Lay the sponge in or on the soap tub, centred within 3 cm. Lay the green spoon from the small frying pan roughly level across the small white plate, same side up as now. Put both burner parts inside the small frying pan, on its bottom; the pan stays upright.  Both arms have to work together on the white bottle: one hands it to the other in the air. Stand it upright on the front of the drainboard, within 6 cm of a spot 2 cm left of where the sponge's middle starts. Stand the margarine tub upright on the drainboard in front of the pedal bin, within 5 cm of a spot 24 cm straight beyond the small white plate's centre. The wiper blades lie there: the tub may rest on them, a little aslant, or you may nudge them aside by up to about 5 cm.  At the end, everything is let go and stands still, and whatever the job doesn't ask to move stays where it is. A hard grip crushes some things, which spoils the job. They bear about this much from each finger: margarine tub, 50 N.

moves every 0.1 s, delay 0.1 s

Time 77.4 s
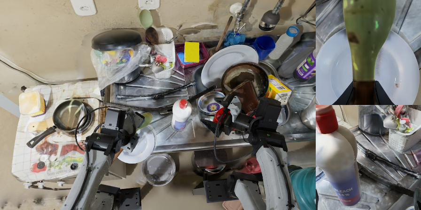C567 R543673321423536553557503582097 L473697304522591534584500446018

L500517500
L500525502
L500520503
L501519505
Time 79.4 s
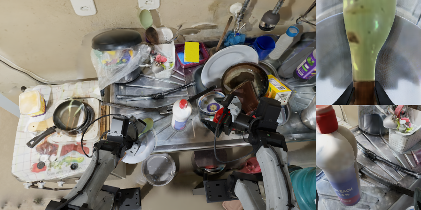C567 R543673321423536553557503582097 L474714304523591535584501445018

L499503499498499500529
L499502499499499500523
hold
hold
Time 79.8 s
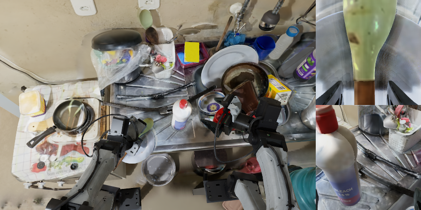C567 R543673321423536553557503582097 L474715304522591535584500445045

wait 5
L499496499
L500492500
L500481499
L500470500
L495459501501497500500
L490455499502494500500
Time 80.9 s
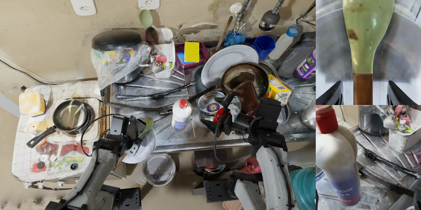C567 R543673321423536553557503582097 L473712304522592533584500446045

L478463489501488500500
L467472482500482501500
L460479478500477501500
L458483478501475501505
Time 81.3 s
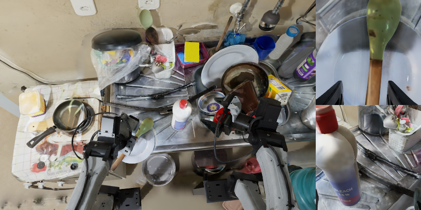C567 R543673321423536553557503582097 L469702303520590539589500454045

L469490482500482501500
L469493480499482501500
L467496478498481500500
L460494475499477500500
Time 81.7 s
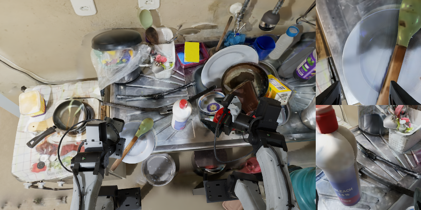C567 R543673321423536553557503582097 L457697299509588546597501477049

L460492475501476500500
L462497474500478500500
L463502474500481499500
L478504481499489499500
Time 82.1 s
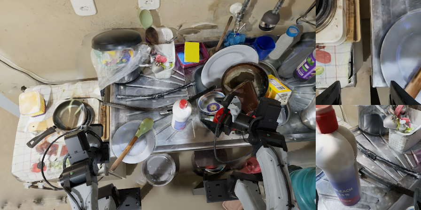C567 R543673321423536553557503582097 L442694293494587549600502508049

L483511484500496499505
L484518487501500499505
L479521486502498500500
L478521492504501501500
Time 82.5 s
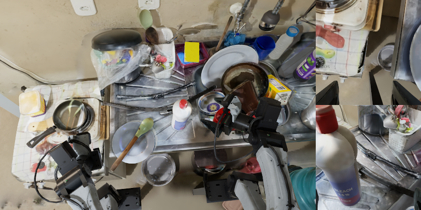C567 R543673321423536553557503582097 L433700285489588546597500524054

L477521497505504503500
L474525497505504503500
L482515501505506504500
L480514502506506505500
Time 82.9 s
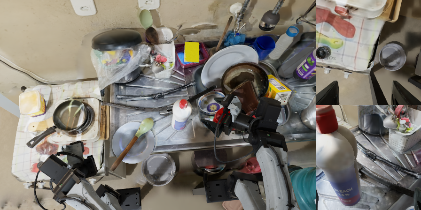C567 R543673321423536553557503582097 L426710280488589544595497531054

L475515502506506506500
L470524497505503505500
L479516500505504505500
L476513502506504507500
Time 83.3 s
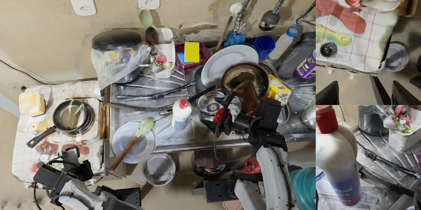C567 R543673321423536553557503582097 L420718277489589544595495532054

L471514501506504508500
L468520498505502506500
L476519498504503505500
L476513500505503507500
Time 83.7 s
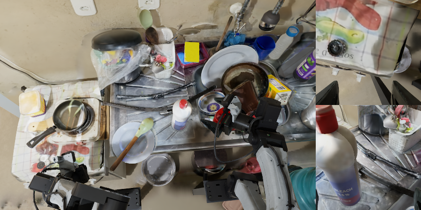C567 R543673321423536553557503582097 L414726275489589544594495534054

L475507502506503509500
L479508501505503506500
L483506502504503505500
L485504502504503505500
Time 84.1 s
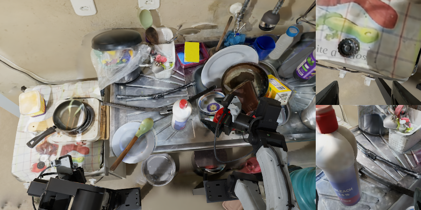C567 R543673321423536553557503582097 L409731273486588546593496535054

L485501503504503505500
L487499503504502505500
L488499503503502504500
L488500503503502503500
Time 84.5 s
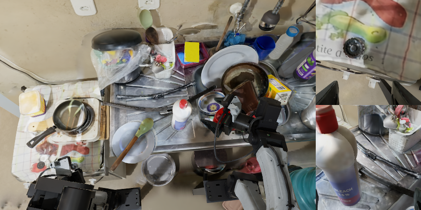C567 R543673321423536553557503582097 L407734272485587546593497536054

L489502502503502502500
L488500502503502503500
L488496503503503504500
L488493504504503504500
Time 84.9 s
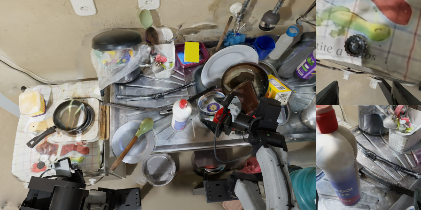C567 R543673321423536553557503582097 L406736272485588546593497537054

L490493505503503503500
L492494505503503503500
L493495504503503502500
L495496504503502502500
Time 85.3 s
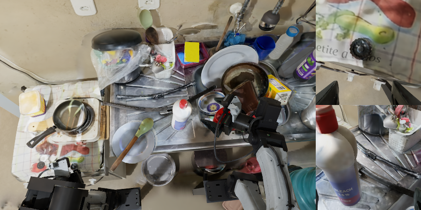C567 R543673321423536553557503582097 L404735272483587547593499536054

L497497502
hold
hold
hold
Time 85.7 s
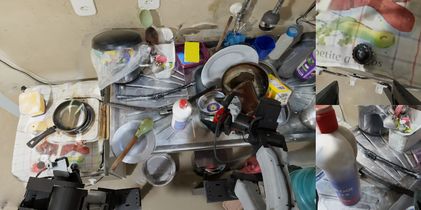C567 R543673321423536553557503582097 L403734273483585549594499534054

hold
L499504502
L497507504
L494516510
L491520514
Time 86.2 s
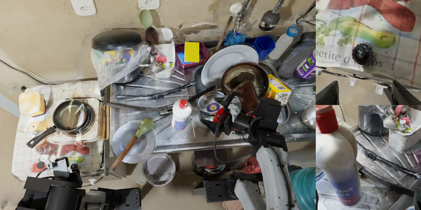C567 R543673321423536553557503582097 L403735273483585549594499534054

L489517514
L486513512499498503500
L485511510499497504500
L488512509499498503500
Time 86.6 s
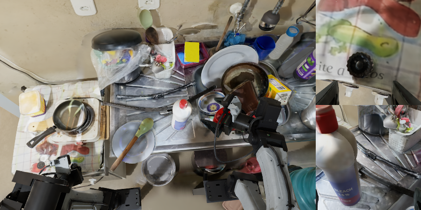C567 R543673321423536553557503582097 L402741277485585550595497532054

L493510505498497502500
L493508504498497502500
L494507504498497502500
L496510504498498501500
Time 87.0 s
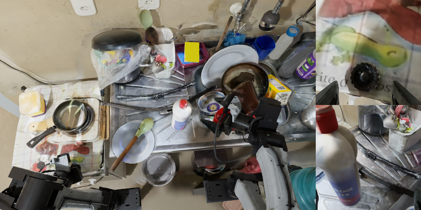C567 R543673321423536553557503582097 L400744279484585551594498533054

L497510504497498500500
L497508503497498501500
L496507502498498501500
L497507502498497501500
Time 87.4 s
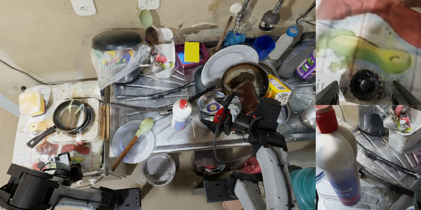C567 R543673321423536553557503582097 L399746280484585551595498532054

L499507501497498500500
L499504501497498500500
L499503500498498500500
L500503499498498500500
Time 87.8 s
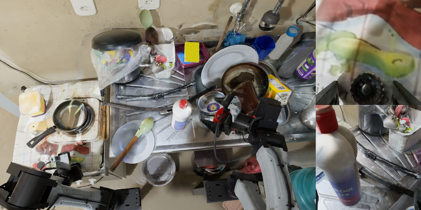C567 R543673321423536553557503582097 L399747281484585551595499533054

L501504498497498500500
L501504498497498500500
L502503499498498499500
L502503499
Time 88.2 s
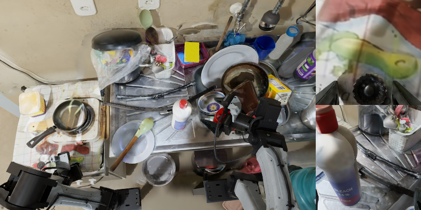C567 R543673321423536553557503582097 L398747281483585550594500533054

L502502499
L502502499
L502501499499500500496
L502501498
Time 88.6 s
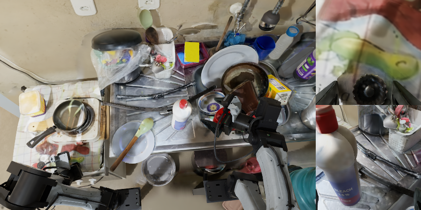C567 R543673321423536553557503582097 L398748281482585549594499535053

L502501498
L502501498
L502501498
L502501498
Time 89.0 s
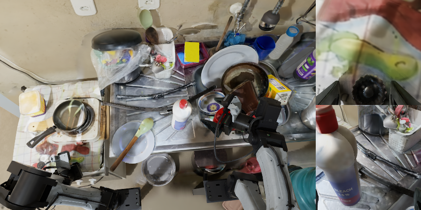C567 R543673321423536553557503582097 L398748281482585550594499535051

L502501498
L502501498
L502501498
L502501499
L502501499
L502501499
L502501499
L502501499
L502501499
L502501499
L502501499500500499495
L501500499500500499495
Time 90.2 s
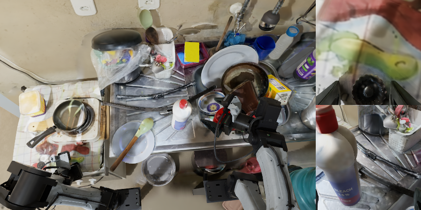C567 R543673321423536553557503582097 L398748281482585549594500535051

L500500500500500500494
L499500499500500500494
L499500499500500500494
L498500500499500500494
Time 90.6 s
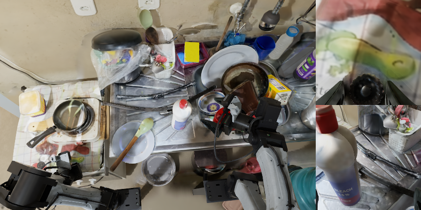C567 R543673321423536553557503582097 L399748281483585550594499534042

L499500500499500500494
L499500500500500500494
L498500500500500500494
L499500500500500500494
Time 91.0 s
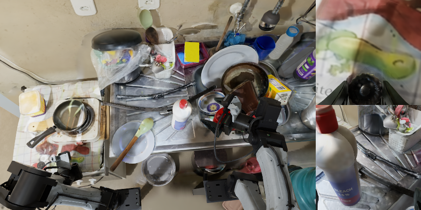C567 R543673321423536553557503582097 L399748281482585549594499535034

L499500500500500500494
L499500500500500500495
L499500500500500500495
L499500500500500500507
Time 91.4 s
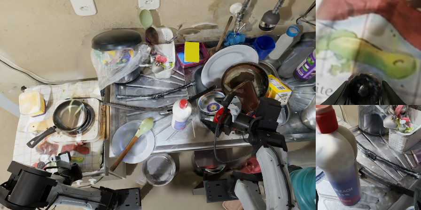C567 R543673321423536553557503582097 L399748281482585549594499535032

hold
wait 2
L499496498
L500493496
L502481494
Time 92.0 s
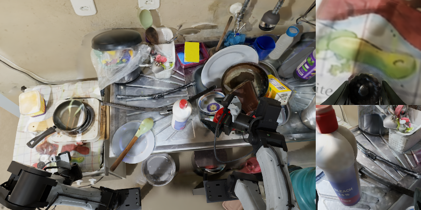C567 R543673321423536553557503582097 L399748281482585549594499534032

L504470493
L501455503500500500500
L498446514
L498442528500501498500
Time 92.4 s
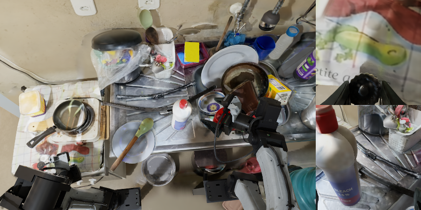C567 R543673321423536553557503582097 L400742278482587546594500535032

L498439539499500496500
L497441547498498495500
L498443548498495495500
L500456545498494495500
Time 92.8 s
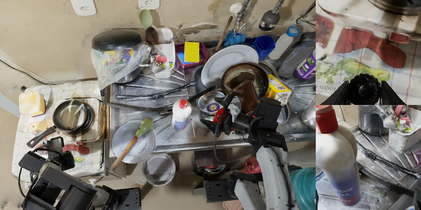C567 R543673321423536553557503582097 L398723291484588544596503529032

L500464542498493495500
L498469541499493496500
L497478530501494497500
L497481532501495498500
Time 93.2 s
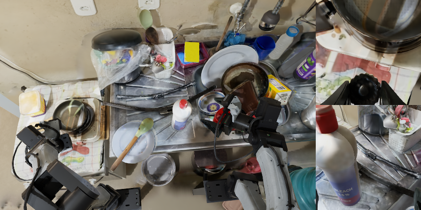C567 R543673321423536553557503582097 L399714304486591539595502530032

L497482537501495498500
L495478547502497499500
L494478540504497500500
L494480533503496500500
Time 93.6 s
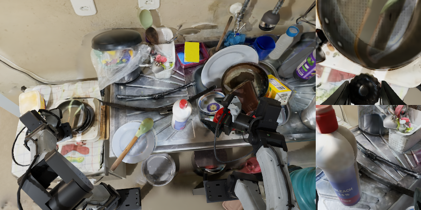C567 R543673321423536553557503582097 L399711314487593536595501531032

L496482529503496499500
L496482531503497500500
L496482529504498500500
L496483525504498500500
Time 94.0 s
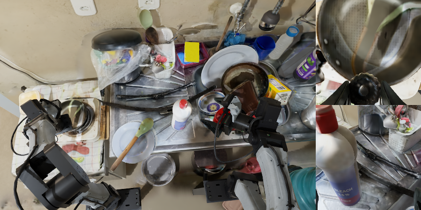C567 R543673321423536553557503582097 L398709320487593534595501532032

L496485522504498500500
L497486519505498500500
L498486519505498500500
L497485521505498500500
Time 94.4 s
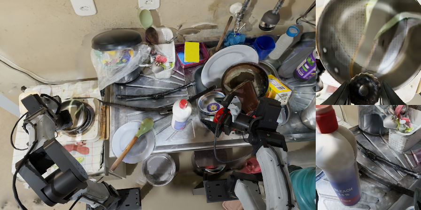C567 R543673321423536553557503582097 L398708323488594533594501533032

L496484523505499501500
L496484523505499501500
L497485519505499500500
L497486516505499500500
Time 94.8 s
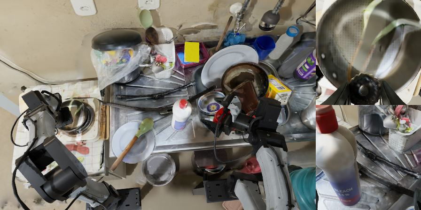C567 R543673321423536553557503582097 L398708326488594532594501533032

L497487514506499500500
L497487514506499500500
L497487514506499501500
L497487514506499501500
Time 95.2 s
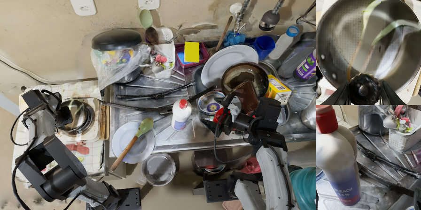C567 R543673321423536553557503582097 L398707326488594532594501533032

L497488513505499501500
L498491510504499501500
L499494507503500500500
L500498504
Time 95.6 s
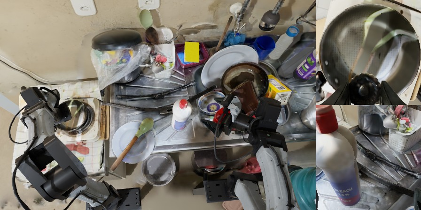C567 R543673321423536553557503582097 L397705328487593534594501535032

L500498503
L500499503
L500499503
L499499502
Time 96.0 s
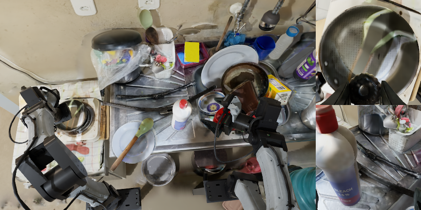C567 R543673321423536553557503582097 L397705329487593535594500535032

L499499502
hold
hold
hold
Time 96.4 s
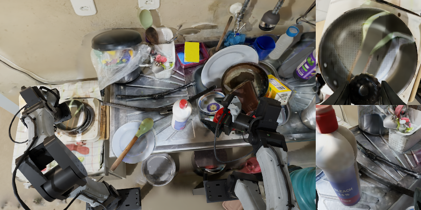C567 R543673321423536553557503582097 L397704329487592536594500534032

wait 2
L500506499
L501511499
L503524498
L507536495
L509545494
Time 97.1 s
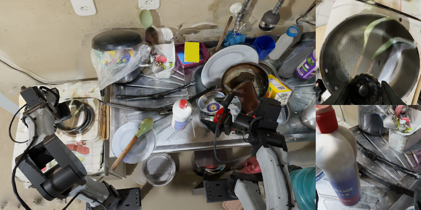C567 R543673321423536553557503582097 L397706330486592538594500534032

L508542496
L504530500
L502523502
L502520501
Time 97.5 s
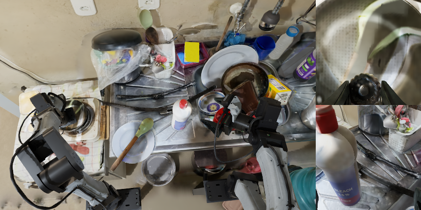C567 R543673321423536553557503582097 L398717330487592536594500534032

L503521499
L505520496
L505518495
L506517494
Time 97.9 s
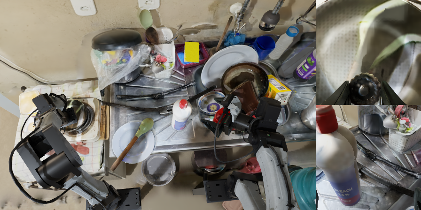C567 R543673321423536553557503582097 L397721332486592538594500534032

L507518493
L507517492
L507516492
L507515492
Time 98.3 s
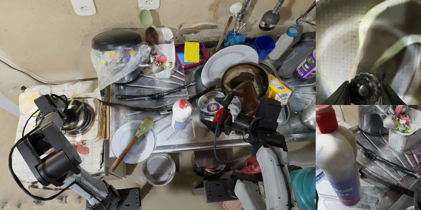C567 R543673321423536553557503582097 L397723332486591538594500534032

L507513492
L507512491497499499500
L507510491497499499500
L507510491497499499500
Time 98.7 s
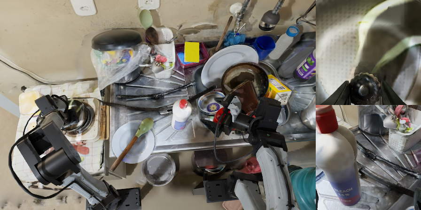C567 R543673321423536553557503582097 L397724332486591538594500534032

L507510490497499499519
L507510490497499499519
L506508492497500499511
L502504496
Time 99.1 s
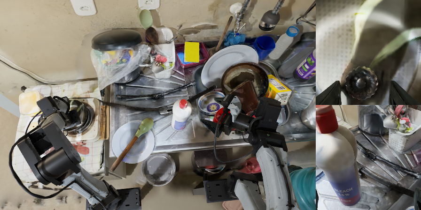C567 R543673321423536553557503582097 L398726331487592537594500534050

L500501498
L499501498
L500501498
L500501498
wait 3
L500497499
L500493499
L500481499
L500470499
L496455496502500501500
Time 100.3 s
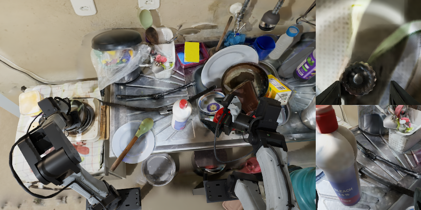C567 R543673321423536553557503582097 L399727330488593535594499534050

L491441494505500502500
L482436482509500504500
L474438470511500505500
L473449462511501504500
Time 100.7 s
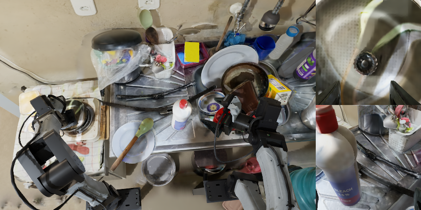C567 R543673321423536553557503582097 L397714327485591539593501536050

L481462461510503502500
L488470464510505501500
L497478478508506500500
L495477478509506502500
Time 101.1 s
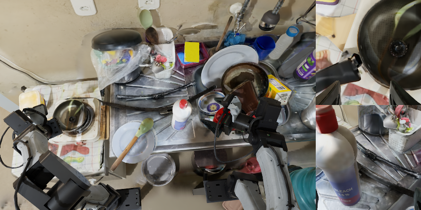C567 R543673321423536553557503582097 L387704314480587545592501540050

L492475476510507503500
L488473469511506503500
L485479465511505504500
L489488466511506503500
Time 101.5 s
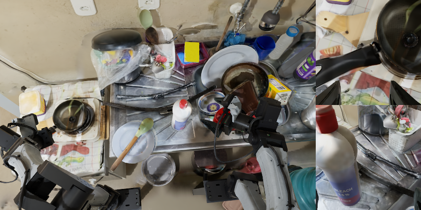C567 R543673321423536553557503582097 L382700304478583551592500540050

L494495472509507503500
L494501475509507503500
L492506477508507504500
L490513475508507504500
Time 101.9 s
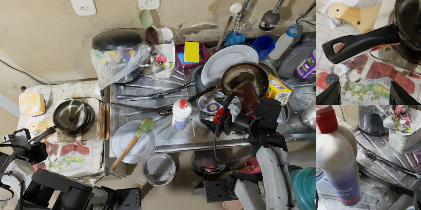C567 R543673321423536553557503582097 L379702294478581555592498540050

L491510483506506504500
L491512483506506504500
L490513481507506505500
L487518474507505504500
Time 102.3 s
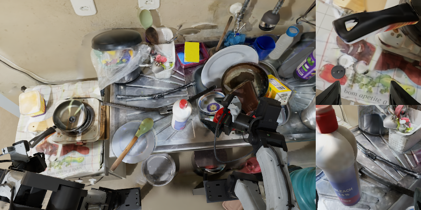C567 R543673321423536553557503582097 L377708286478579557592498538050

L491513481506505504500
L491511484506506504500
L490512483507506505500
L487518475507504504500
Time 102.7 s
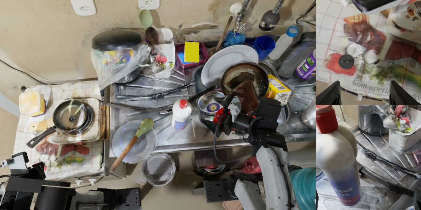C567 R543673321423536553557503582097 L373716276478578559593497537050

L488511482506504504500
L486513491506505506500
L482513497506505507500
L480515497506504507500
